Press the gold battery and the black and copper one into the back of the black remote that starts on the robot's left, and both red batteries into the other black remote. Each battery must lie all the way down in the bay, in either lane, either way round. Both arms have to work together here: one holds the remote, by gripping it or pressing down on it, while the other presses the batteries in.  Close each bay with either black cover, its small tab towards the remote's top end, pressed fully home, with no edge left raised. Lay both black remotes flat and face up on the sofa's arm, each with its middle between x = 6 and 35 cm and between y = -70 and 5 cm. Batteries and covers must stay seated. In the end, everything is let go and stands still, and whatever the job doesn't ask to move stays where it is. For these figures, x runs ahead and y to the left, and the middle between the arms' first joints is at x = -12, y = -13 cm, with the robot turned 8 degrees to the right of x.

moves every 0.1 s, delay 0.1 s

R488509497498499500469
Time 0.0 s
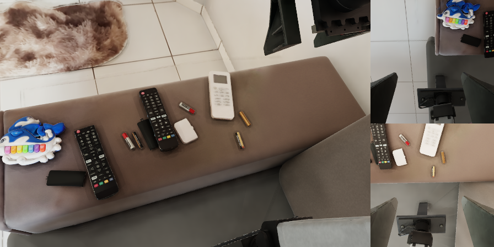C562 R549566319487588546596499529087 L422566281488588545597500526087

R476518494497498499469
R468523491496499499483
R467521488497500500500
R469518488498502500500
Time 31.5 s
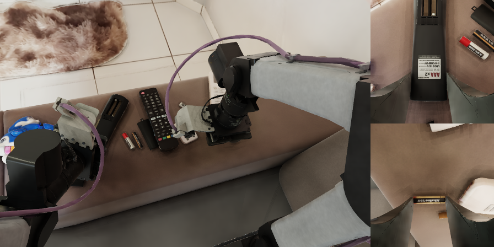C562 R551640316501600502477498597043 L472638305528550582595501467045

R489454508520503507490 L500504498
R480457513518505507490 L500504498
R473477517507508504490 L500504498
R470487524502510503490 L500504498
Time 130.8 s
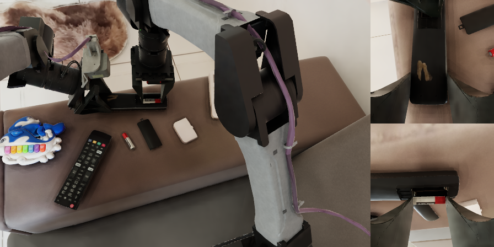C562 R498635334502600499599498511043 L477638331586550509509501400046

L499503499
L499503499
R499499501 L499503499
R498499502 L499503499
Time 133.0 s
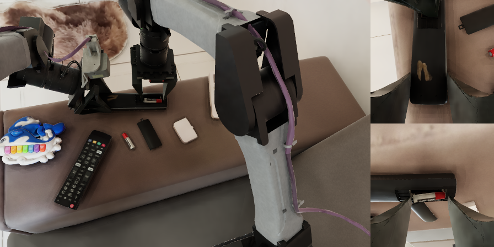C562 R499635335502600499599499512049 L477638331586550509509501400046

R501493496501500500506 L499503499
R498487494502500501506 L499503499
R497484494 L499503499
R498480495503500502500 L499503500
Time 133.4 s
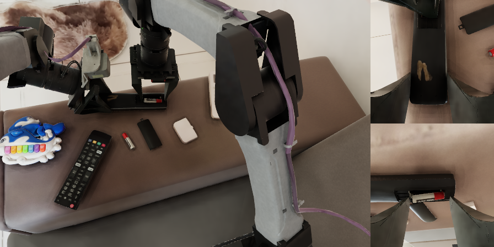C562 R499635335502600499599499512054 L477638331586550509509501400046

R498482498504508502460 L499503499
R499485500504517503460 L499503499
R501489499503524502473 L499503499
R502493498501528501495 L499503499
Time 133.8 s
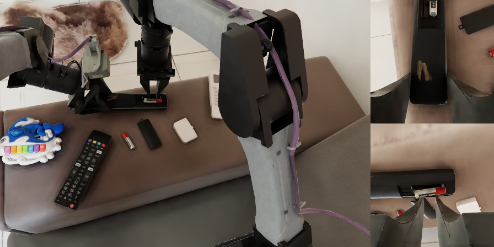C562 R498633335500600501600499505014 L477638331586550509509501400046

R503494499501530501500 L499503499
R504494501502532502500 L499503499
R504493502502532502500 L499503499
R503492501502532502500 L499503499
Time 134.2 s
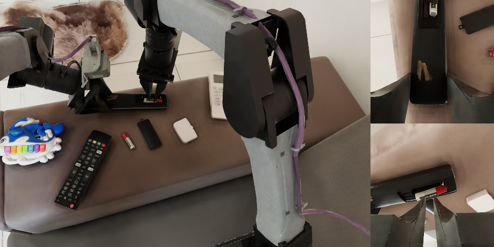C562 R498634335501600500598499478010 L477638331586550509509501400046

R502494501502524501500 L499503499
R502497501501516500500 L499503499
R502501501500509499500 L499503499
R503504501500505499500 L499503499
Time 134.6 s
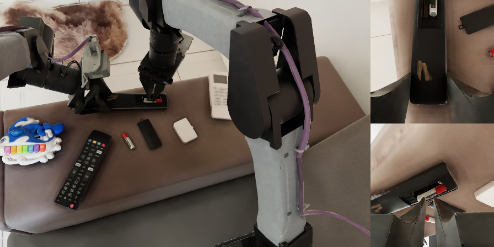C562 R498634336501600499591499459010 L477638331586550509509501400046

R503504501500504499500 L499503499
R504507500499503499500 L499503499
R504510499499503498500 L499503499
R504511499498503498500 L499503499
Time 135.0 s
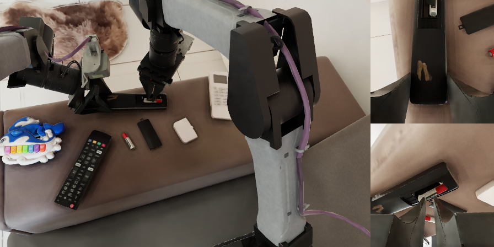C562 R498635336501600499590499457010 L477638331586550509509501400046

R504514498498503498500 L499503499
R505516498498502497500 L499503499
R505515498498502498500 L499503499
R505514498498502498500 L499503499
R505514498498502498500 L499503499
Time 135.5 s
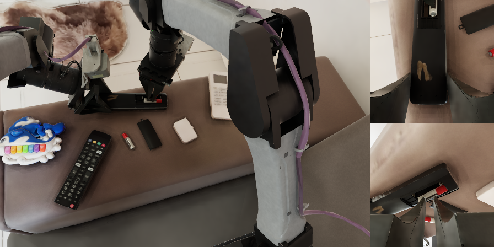C562 R498635336501600499590499457010 L477638331586550509509501400046

R505514497497502497500 L499503499
R505513496497502497500 L499503499
R505513497497502497500 L499503499
R505510497498502498500 L499503499
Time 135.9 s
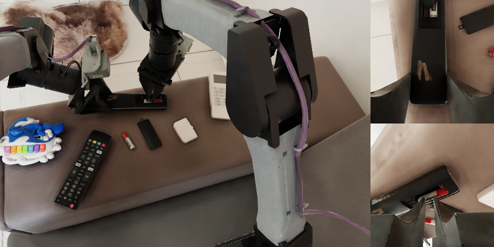C562 R498636336501600499590499457010 L477638331586550509509501400046

R505510497498502498500 L499503499
R506487496503502501500 L499503499
R508464494508502504500 L499503499
R517462483508507505540 L499503499
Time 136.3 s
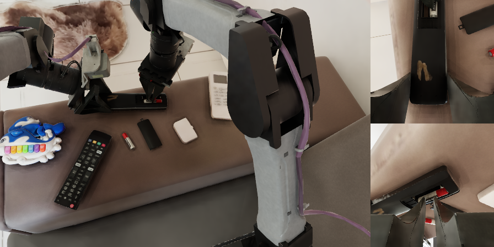C562 R498636335500600499590499456010 L477638331586550509509501400046

R522462478509512506540 L499503499
R522466478508514506531 L499503499
R505475474505516506510 L499503499
R487483471504518507505 L499503499
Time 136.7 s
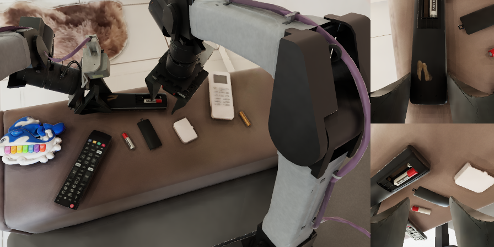C562 R506629327497600504584504446056 L477638331586550509509501400046

R480486473503517507500 L499503499
R469485471503516507500 L498503499
R465483475503516507500 L498503499
R466483477503516507500 L499503499
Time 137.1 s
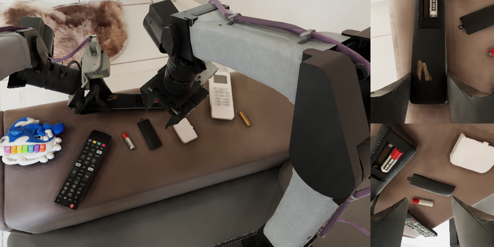C562 R503629320496600505576506435058 L477638331586550509509501400046

R470484481503515506500 L499503499
R477488486503513505500 L499503499
R481491490502510504500 L499503499
R486493492502508503500 L499503499
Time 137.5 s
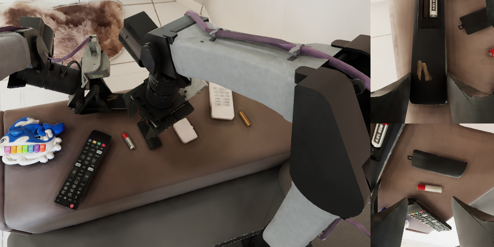C562 R493629313494600506565508424058 L477638331586550509509501400046

R488494493502506502500 L499503499
R489495493502504501500 L499503499
R490496493501503501500 L499503499
R491498494 L499503499
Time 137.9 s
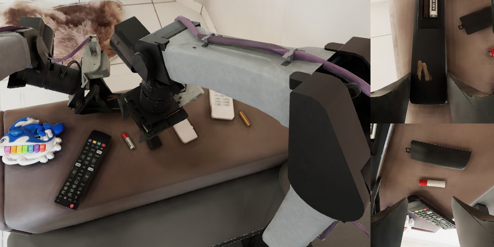C562 R490630312493600506560509421058 L477638331586550509509501400046

R491500494501503500500 L499503499
R492500494 L499503500
R494500495 L499503499
R496499497 L499503499
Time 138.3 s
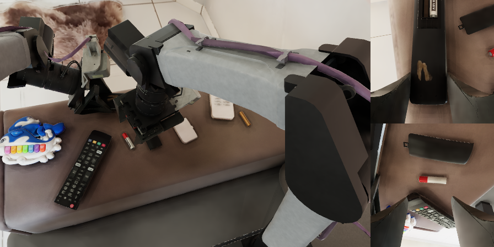C562 R488630310493600505557508418058 L477638331586550509509501400046

R497498498 L499503499
R497498498 L499503499
R497498498 L499503499
R498498498 L499503499
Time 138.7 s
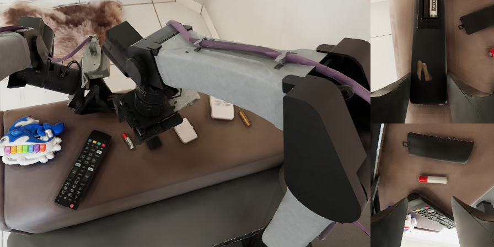C562 R487630310493600505557508418058 L477638331586550509509501400046

R499498499 L498503500
R500498500 L498503499
R500498500 L499503499
R500498499 L499503499
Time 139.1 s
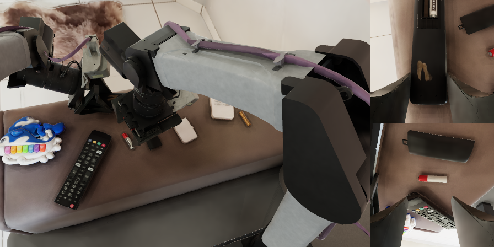C562 R487630310494600506557509418058 L477638331586550509509501400046

R500498499 L499503499
R500497500 L499503499
R500496501 L499503499
R499496501 L499503499
R499496501 L499503499
R500497501 L499503499
R499496501 L499503499
R500497501 L499503499
R500497501 L499503499
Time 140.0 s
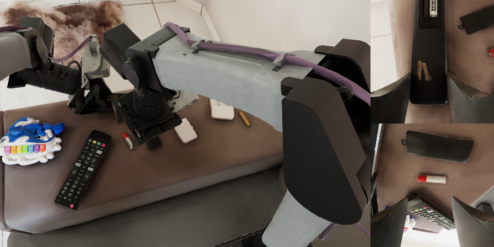C562 R487630310494600506557509419058 L477638331586550509509501400046

R500498500 L498503500
L498503499
L499503499
L499503499
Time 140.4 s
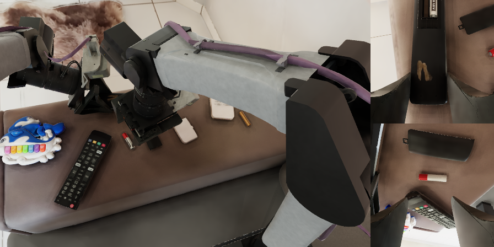C562 R487630310493600507557509419058 L477638331586550509509501400046

L499503499
R501509501498501499500 L499503499
R502515501496503498500 L499503499
R502518501495503497500 L499503499
R501523500494503496500 L499503499
R501525500494502496500 L499503500
R500522501495502496500 L499503499
R499519502495501497500 L498503499
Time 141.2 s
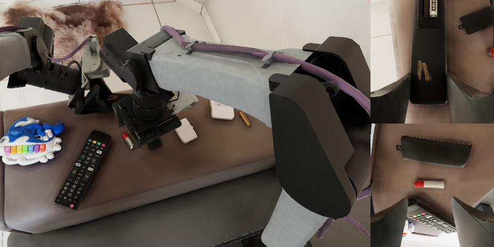C562 R488634309496600504557505418058 L477638331586550509509501400046

R499516502496501498500 L498503499
R498512503497501499500 L499503499
R497508504 L499503499
R497508504 L499503499
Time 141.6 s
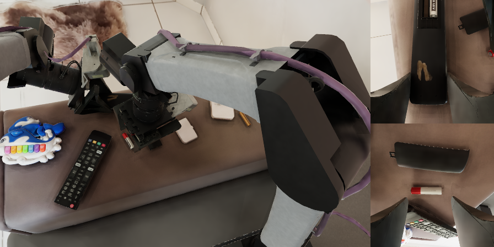C562 R488636309498600502557502418058 L477638331586550509509501400046

R497508504 L499503499
R497506503 L499503499
R498502502 L499503499
R499502500 L499503499
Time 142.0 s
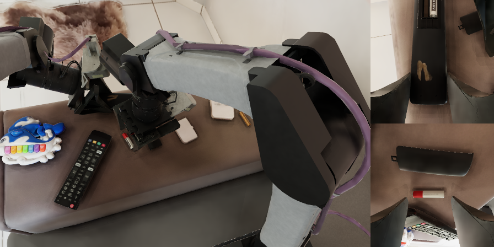C562 R488638310499600501556501417058 L477638331586549509509501400046

R499502500 L499503499
R500502500 L498503500
R500502499 L498503500
R501502498 L498503500
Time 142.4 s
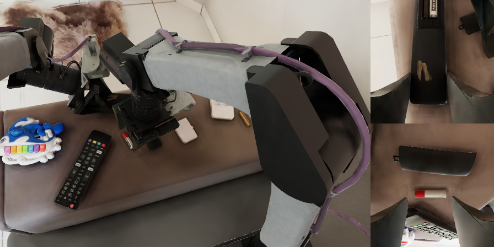C562 R487638310498600500556501417058 L477638331587549509510501400046

R501502499 L498503500
R501502498 L498503500
R501502498 L498503500
R501502498 L498503500
R501501498 L498503500
R501501498 L498503500
R501501499 L498503500
R501501499 L498503500
R501501499 L498503500
R501501499 L498503500
R501501499 L498503500
R501501499 L498503500
L498503500
L498503500
R501504499498501501500 L498503500
R501507499495501504500 L498503500
R501508498495500504500 L497503500
R502508497494499504500 L498503500
R501505496495498505500 L498503500
R500501498497498505500 L498503500
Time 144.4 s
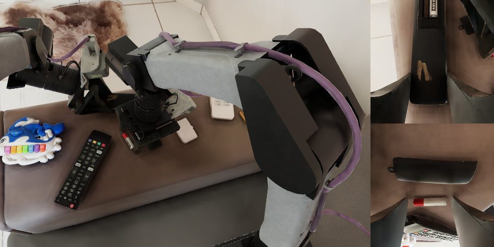C562 R488641310496600495554498416058 L477638331587549509510501400046

R500499498498498504500 L498503500
R500498498499498502500 L498503500
R501499498 L497503500
R501499499 L498503500
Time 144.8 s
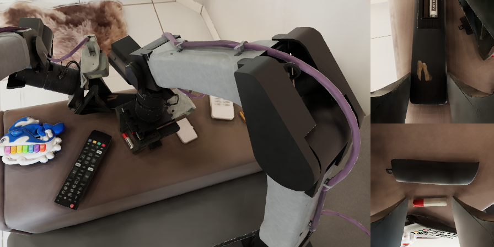C562 R487641310493600493554498416058 L477638331587549509510501400046

R502499499 L498503500
R502499499 L498503500
R502499499 L498503500
R501498499 L498503500
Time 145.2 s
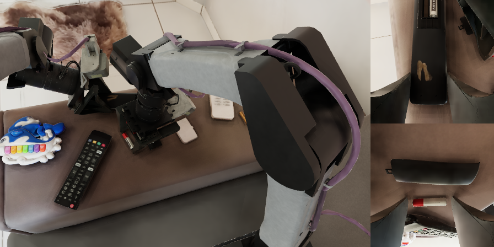C562 R487641310492599492555498416058 L477638331587549509510501400046

R501498499 L498503500
R501498499 L498503500
R502495499 L497503500
R502492499 L497503500
R501492500 L498503500
R500492501 L498503500
R500492501 L498503500
R501492501 L498503500
R500492501 L497503500
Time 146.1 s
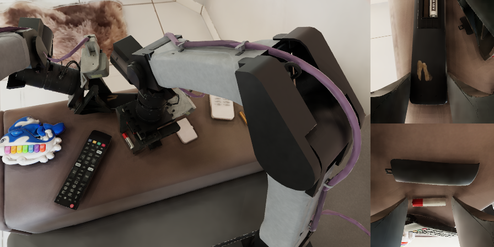C562 R487641310492599492555497417058 L477638331587549509510501400046

R500492502 L498503500
R498492503 L498503500
R498493503 L498503500
R499496503 L498503500
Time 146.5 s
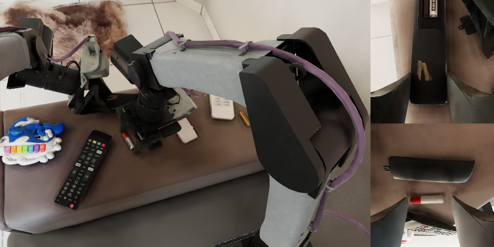C562 R488640309492599492556498417058 L477638331587549509510501400046

R499498502 L498503500
R499499502 L497503500
R499499502 L497503500
R499499502 L498503500
R499499502 L498503500
R499499502 L498503500
R499499502 L498503500
R499499502 L497503500
R499499502 L498503500
R499499502 L498503500
R499499502 L497503500
R499499501 L498503500
R499499501 L498503500
R499499501 L498503500
R499499501 L498503500
L498503500
L498503500
L498503500
R498500501 L498503500
R497501502501501501500 L498503500
R498503502 L498503500
R499505500 L497503500
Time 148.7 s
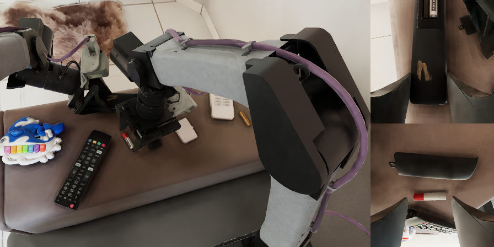C562 R487639310491599493556499417058 L477638331587548509510501400046

R500505499 L498503500
R500505499 L498503500
R500505499 L498503500
R500505499 L498503500
R500505499 L498503500
R501505498 L497503500
R502505497 L498503500
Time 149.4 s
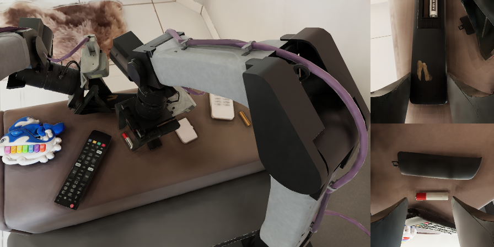C562 R487639311491599494555500417058 L477638331587548509510501400046

R502505496 L498503500
R503505496 L498503500
R503505496 L498503500
R502504497 L498503500
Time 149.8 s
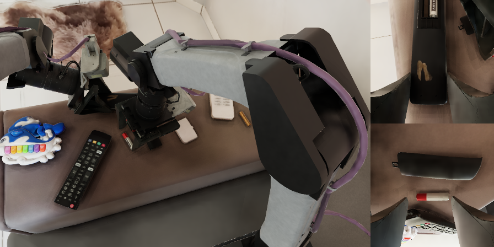C562 R487639311491599494555500416058 L477638331587548509510501400046

R501503498 L498503500
R501502499 L498503500
R501502499 L497503500
L498503500
R501502499 L498503500
R501502499 L498503500
L498503500
L498503500
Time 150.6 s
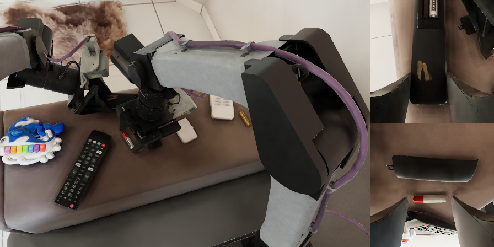C562 R487640310491599493555499416058 L477638331587548509510501400046

L498503500
R500501500499499500471 L498503500
R500501500499499500471 L498503500
R499501500499499500484 L498503500
R499500500499499500488 L498503500
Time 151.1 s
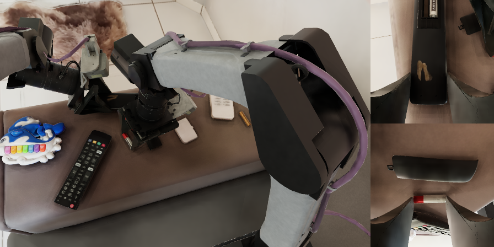C562 R487640310491599493555499416043 L477638331587548509510501400046

R499500500499499500488 L498503500
R499500500499500500488 L498503500
R499478501505500505490 L498503500
R499456502510500509490 L497503500
R513450505511493509490 L498503500
R524450510512487508490 L498503500
R525468508508487504490 L498503500
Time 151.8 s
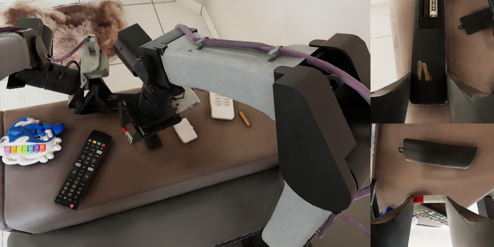C562 R489631312486599500557508418043 L477638331587548509510501400046

R528484506505483500490 L498503500
R530490507504479498490 L497503500
R528490514505475498490 L498503500
R522489519506473498490 L498503500
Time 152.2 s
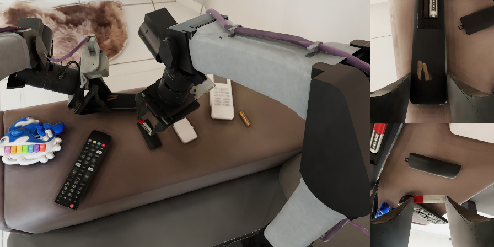C562 R497628314486599501566510426043 L477638331587548509510501400046

R511489524507471498490 L498503500
R507491524507471497490 L497503500
R504492525507472497490 L498503500
R503491526507473496490 L498503500
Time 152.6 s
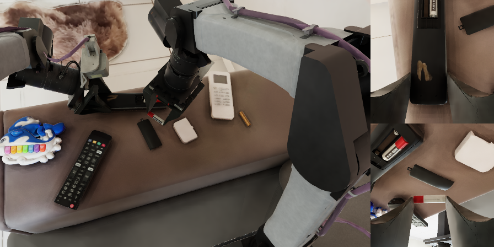C562 R502627320489599500585509449043 L477638331587548509510501400046

R500491527507473496490 L498503500
R497491526507473496490 L498503500
R496492526507473496490 L498503500
R495492526507473496490 L498503500
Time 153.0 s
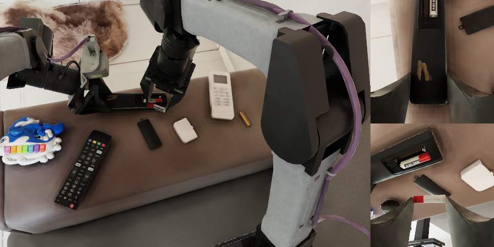C562 R501627327493600501596507473043 L477638331587548509510501400046

R495493526507473496490 L498503500
R494493525506473496490 L498503500
R495493517505479497490 L498503500
R495498511504485498490 L497503500
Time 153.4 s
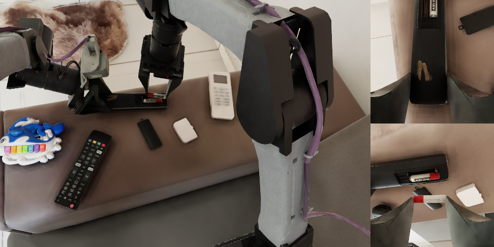C562 R501628335497600502600503497043 L477638331587548509510501400046

R495500506502490498490 L498503500
R494502505501493498490 L498503500
R494502504501494498490 L498503500
R494501503501495498490 L498503500
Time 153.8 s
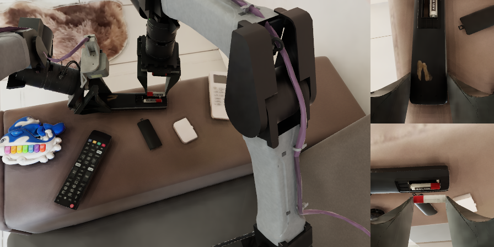C562 R500631336499600501600501507043 L477638331587548509510501400046

R494499504502495499490 L497503500
R493499504502496499490 L498503500
R494498504502496499490 L498503500
R494496503502497500490 L498503500
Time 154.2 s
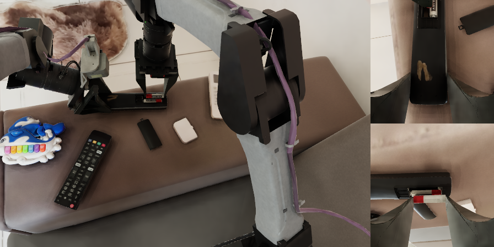C562 R500633337500600500600499510043 L477638331587548509510501400046

R495493502502498500490 L498503500
R495491502502498500490 L498503500
R495492502502498500490 L498503500
R496493501503498501490 L498503500
